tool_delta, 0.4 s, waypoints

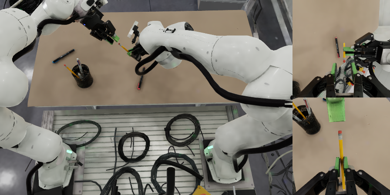R -58 909 648, -67 71 22, 32 0 95, 6. L -134 848 670, 66 72 -22, 68 -70 -21, 32. Camera 1049, 1 91 42, 100 -1 0

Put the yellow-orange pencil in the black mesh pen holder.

R502499499500501499494 L501502537500500500501
